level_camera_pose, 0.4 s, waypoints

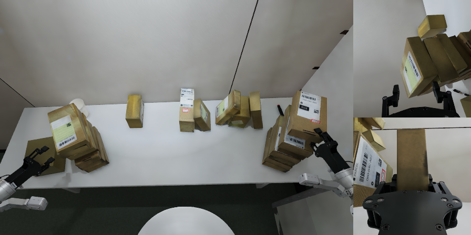R 464 669 297, -24 10 96, -1 -99 10, 43. L -510 688 246, 43 34 84, -15 94 -30, 60. Camera 1030, -4 87 50, 100 4 0
R616667324476510596499401510043 L372672312543534584485594470060

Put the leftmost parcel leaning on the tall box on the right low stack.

R619668323478511597498401511000 L372672312543534584485594470061
